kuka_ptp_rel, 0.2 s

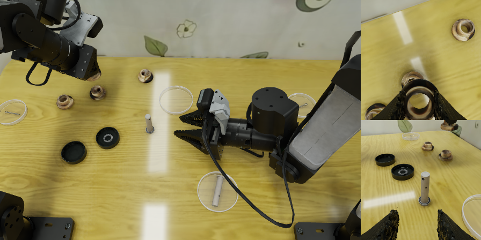R joints 43 107 18 74 -31 -7, 212 5 70, 25 94 -24, 97 -26 -1, 37. L joints -14 82 55 -32 3 6, 339 216 108, 47 -17 -87, -36 -93 -1, 28. Camera -86 1 564, 54 2 -84, 2 -100 0

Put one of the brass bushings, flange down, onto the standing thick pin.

R: GRIP(37.1)
L: PTP_REL {A1 -8.06, A2 -2.22, A3 -0.35, A4 -1.62, A5 -0.67, A6 -1.44}
L: GRIP(0.0)
